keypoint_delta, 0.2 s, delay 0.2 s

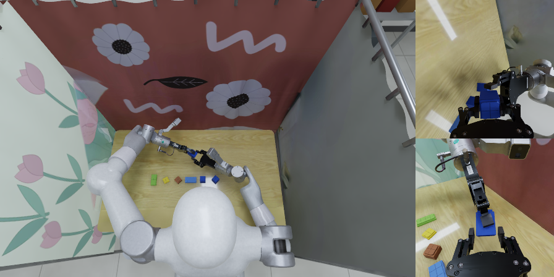R -69 1156 415, -83 26 48, 50 0 86, 41. L -97 1149 433, 85 49 -19, 44 -86 -26, 31. Camera 1288, -1 91 41, 100 1 0

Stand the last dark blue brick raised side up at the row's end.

R574491484513506533536507528 L539476490469551482480517493
